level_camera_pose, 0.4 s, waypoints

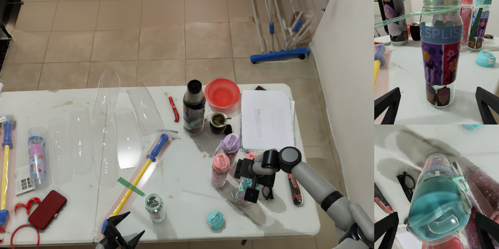R 219 1137 403, -1 100 0, -96 -1 29, 85. L -205 1253 277, 75 6 65, 65 0 -76, 87. Camera 1354, -1 88 48, 100 1 0
R555784351499600500404499529085 L449813319575506565565500424087

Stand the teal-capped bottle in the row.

R555787351500600500404500529067 L449813319575506565566500424088
